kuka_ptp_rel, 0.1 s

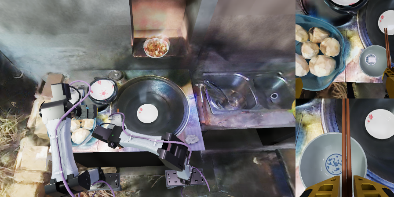R joints 67 109 87 -50 32 57, 242 124 299, 59 3 -81, 8 -100 2, 11. L joints 12 78 97 -84 6 10, 274 270 466, 43 -2 -90, 0 -100 2, 93. Camera -86 -16 1157, 52 -3 -85, -5 -100 1

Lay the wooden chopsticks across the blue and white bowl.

R: PTP_REL {A1 -0.03, A2 -0.23, A3 -1.03, A4 0.11, A5 0.41, A6 0.34}
R: GRIP(0.0)
